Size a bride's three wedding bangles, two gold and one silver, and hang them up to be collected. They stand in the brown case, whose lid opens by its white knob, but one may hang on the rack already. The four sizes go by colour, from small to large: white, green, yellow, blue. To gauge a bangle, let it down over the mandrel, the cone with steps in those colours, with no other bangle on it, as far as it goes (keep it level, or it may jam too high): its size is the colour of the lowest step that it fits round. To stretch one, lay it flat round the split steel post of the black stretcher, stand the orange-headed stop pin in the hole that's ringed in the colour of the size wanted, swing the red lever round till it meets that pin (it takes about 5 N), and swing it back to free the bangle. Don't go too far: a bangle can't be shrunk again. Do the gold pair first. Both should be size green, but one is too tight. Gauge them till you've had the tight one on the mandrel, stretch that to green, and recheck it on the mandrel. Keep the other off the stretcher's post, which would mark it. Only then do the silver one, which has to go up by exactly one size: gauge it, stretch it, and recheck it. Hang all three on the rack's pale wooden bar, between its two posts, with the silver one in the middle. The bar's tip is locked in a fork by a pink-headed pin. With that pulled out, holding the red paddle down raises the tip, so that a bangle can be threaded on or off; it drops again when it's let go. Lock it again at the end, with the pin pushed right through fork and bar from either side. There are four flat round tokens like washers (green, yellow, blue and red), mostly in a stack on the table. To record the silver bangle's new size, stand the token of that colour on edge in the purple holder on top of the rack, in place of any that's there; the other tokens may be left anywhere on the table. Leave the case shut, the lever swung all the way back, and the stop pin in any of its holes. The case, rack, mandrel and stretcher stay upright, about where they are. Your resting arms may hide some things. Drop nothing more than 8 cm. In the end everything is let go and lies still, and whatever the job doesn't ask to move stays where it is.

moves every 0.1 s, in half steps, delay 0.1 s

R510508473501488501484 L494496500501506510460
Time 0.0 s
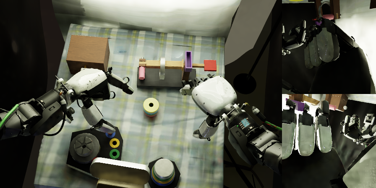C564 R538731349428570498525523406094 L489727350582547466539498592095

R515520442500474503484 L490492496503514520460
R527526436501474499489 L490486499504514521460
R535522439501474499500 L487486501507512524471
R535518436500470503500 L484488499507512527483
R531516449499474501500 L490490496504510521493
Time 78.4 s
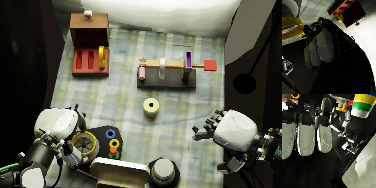C564 R549737323432565467561525425079 L467730328554584501499499600060

L568482480499522496490
L575484479500526494490
L578484476499526493490
L578488473497526494490
L579488474499526496490
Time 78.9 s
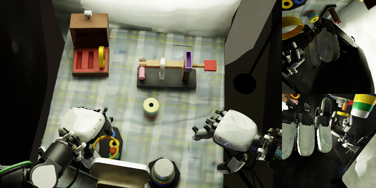C564 R549737323432565467561525425079 L482727324553584490519499598060

L582488474500526494490
L583486476500524494490
L582486474499526496490
L581484476499526496490
L576488477499526496490
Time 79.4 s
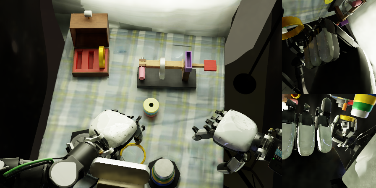C564 R549737323432565467561525425079 L499725318551584479539499592060

L566490479500524497490
L555492482499520499490
L545492486499516499490
L531494491501512499490
L524502493501510499490
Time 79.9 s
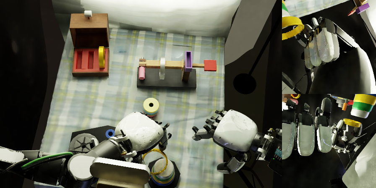C564 R549737323432565467561525425079 L512723315547583471553500585060

L518508493500508500490
L514510494500506500490
L513512493500506500490
L513512493500506500490
L513510493499506501490
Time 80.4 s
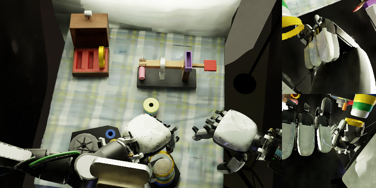C564 R549737323432565467561525425079 L515725314546583469558499582060

L513510493499506501490
L510506496
L504502499
hold
hold
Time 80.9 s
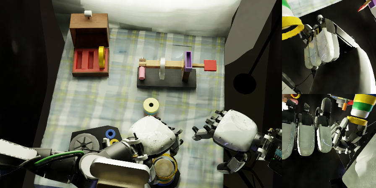C564 R549737323432565467561525425079 L517727313544583467560500580060

hold
L499502499499500499490
L497504500497500497490
L496508501
L497508503
L497510503
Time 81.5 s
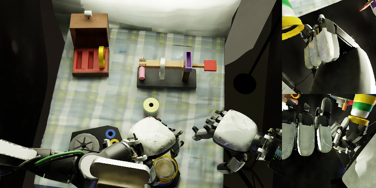C564 R549737323432565467561525425079 L518727312545582466561500580060

L499510501
L499514501
L499518501
L501522499
L501524499
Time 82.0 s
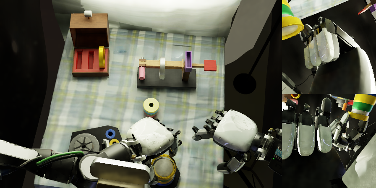C564 R549737323432565467561525425079 L517730313545583466560500580060

L501522499
L500514497
L500512497
L500512500
L500516500
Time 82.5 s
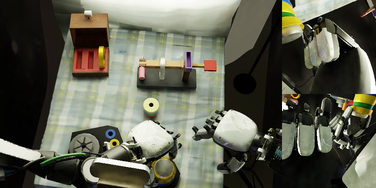C564 R549737323432565467561525425079 L517734313545582466560500580060

L500516500
L500510500
L500506500
hold
hold
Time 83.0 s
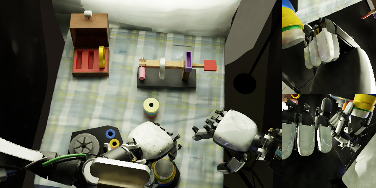C564 R549737323432565467561525425079 L517736313545582466560500580060

hold
hold
L500500500500500500521
L501500499500500500521
L500500500500500500514
L500500500500500500510
